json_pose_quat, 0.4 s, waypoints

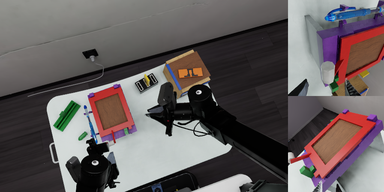R 376 -60 178, 33 86 -39, 70 -50 -50, 16. L 313 109 176, 49 -25 -84, 87 1 50, 44. Camera 303 -3 807, 21 -9 -97, -34 -94 1
{"right": {"position": [0.376, -0.060, 0.178], "rotation": [0.430, -0.793, -0.254, -0.349], "gripper": 0.016}, "left": {"position": [0.313, 0.109, 0.176], "rotation": [0.270, 0.696, 0.658, 0.094], "gripper": 0.044}}

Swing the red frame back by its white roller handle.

{"right": {"position": [0.414, -0.042, 0.152], "rotation": [0.603, -0.747, 0.073, -0.271], "gripper": 0.025}, "left": {"position": [0.324, 0.102, 0.155], "rotation": [0.274, 0.695, 0.658, 0.093], "gripper": 0.040}}
